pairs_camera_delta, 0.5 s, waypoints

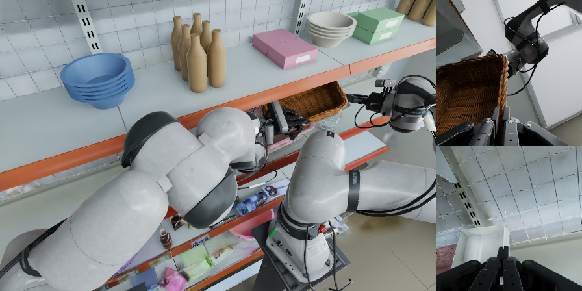R 555 -222 1109, -62 -34 71, 78 -16 60, 3. L 330 -93 933, 96 -17 23, 24 91 -35, 11. Camera 839, 0 -69 -72

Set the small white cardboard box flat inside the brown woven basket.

R: position x=+0 y=+0 z=+0 rotation rx=-0.1 ry=+0.0 rz=+0.0 grip=-3 | L: position x=-38 y=-7 z=+59 rotation rx=+0.6 ry=-11.2 rz=-1.5 grip=-11
